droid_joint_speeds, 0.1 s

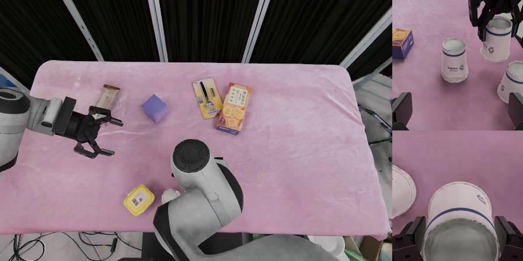R joints 13 -6 23 -152 4 145 75, 335 -16 126, -3 -2 -100, -100 -4 3, 61. L joints 1 12 20 -126 -52 92 100, 460 219 216, -13 -86 -50, -99 15 0, 85. Camera 233 -16 863, 37 0 -93, 1 -100 1

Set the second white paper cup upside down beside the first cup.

[0.00, 0.18, 0.06, -0.12, -0.15, 0.29, 0.22, 0.29, 0.00, 0.00, 0.00, 0.00, 0.00, 0.00, 0.00, 0.00]
